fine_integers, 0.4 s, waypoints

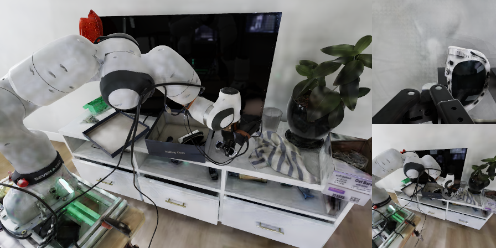R 559 -447 40, 9 -4 -100, -96 27 -10, 42. Camera -148 -642 714, 70 43 -57, 49 -87 -6
55907,-44662,3972,-18618,24674,-1334,4156

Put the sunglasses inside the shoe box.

54718,-43834,5655,-18690,24782,-782,185
